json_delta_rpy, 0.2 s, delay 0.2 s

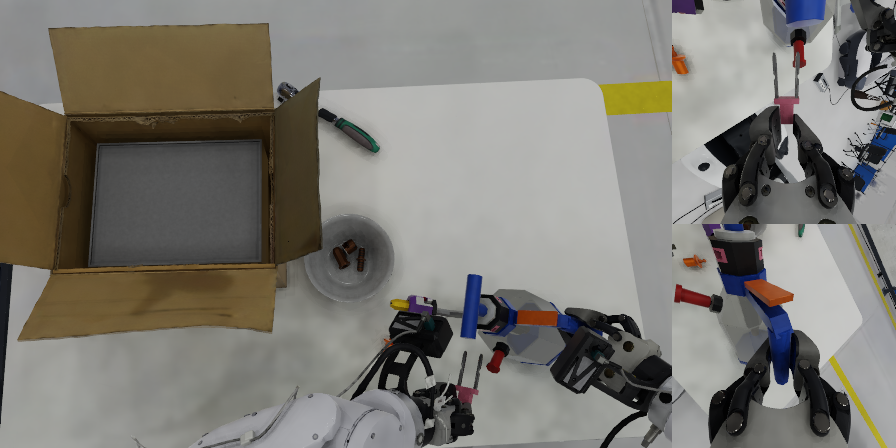R 357 -295 155, 65 45 -61, 74 -54 39, 17. L 255 -138 162, 6 -63 -77, -23 -76 61, 15. Camera 302 16 970, 24 -2 -97, -6 -100 0

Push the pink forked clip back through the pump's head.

{"right": {"grip": 0.00}, "left": {"position": {"x": 0.0, "y": -0.4, "z": -0.2}, "rotation": {"roll": -0.1, "pitch": 0.0, "yaw": 0.2}, "grip": 0.00}}
